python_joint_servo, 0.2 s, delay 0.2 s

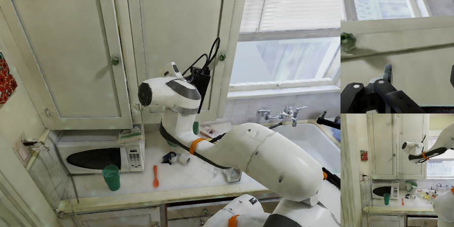R joints -3 -42 4 -132 -68 103 -2, 388 -210 641, 22 -92 -32, -4 31 -95, 68. Camera -132 365 1077, 62 -49 -61, -62 -78 0
arm.servo_j([-0.058, -0.734, 0.076, -2.300, -1.188, 1.803, -0.027])
arm.gripper.move(0.068)

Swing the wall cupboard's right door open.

arm.servo_j([-0.113, -0.861, -0.112, -2.390, -1.602, 2.156, -0.039])
